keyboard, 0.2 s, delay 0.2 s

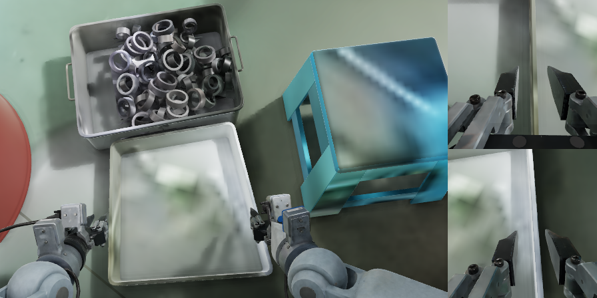R 76 1086 278, -26 77 58, 96 15 23, 29. L -267 1082 260, 9 80 60, 99 -15 6, 28. Camera 1195, 0 93 36, 100 0 0

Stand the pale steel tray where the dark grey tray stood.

R> f1 L> f1 w1 z2
